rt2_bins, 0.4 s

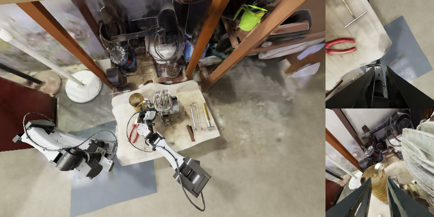R 297 27 193, 89 41 -20, 31 -86 -41, 34. L -38 175 138, -5 -27 -96, -98 17 0, 26. Camera 136 -127 877, 25 5 -97, 20 -98 0

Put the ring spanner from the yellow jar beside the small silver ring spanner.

0 139 133 125 125 129 129 166 128 128 128 128 128 128 190
